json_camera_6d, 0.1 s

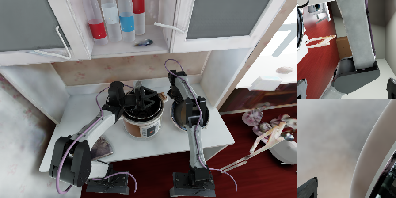R 198 10 938, 17 56 81, 60 59 -54, 57. L 24 -5 648, 99 -9 14, 7 -52 -85, 81. Camera 823, 0 -63 -78
{"right": {"position": [0.198, 0.010, 0.938], "rotation": [0.783, -0.576, 0.236, 0.598, 0.591, -0.542], "gripper": 0.057}, "left": {"position": [0.024, -0.005, 0.648], "rotation": [-0.151, -0.849, 0.507, 0.072, -0.521, -0.851], "gripper": 0.081}}

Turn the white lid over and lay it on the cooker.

{"right": {"position": [0.199, 0.014, 0.937], "rotation": [0.774, -0.586, 0.239, 0.605, 0.576, -0.549], "gripper": 0.057}, "left": {"position": [0.024, -0.005, 0.648], "rotation": [-0.149, -0.849, 0.507, 0.071, -0.520, -0.851], "gripper": 0.082}}
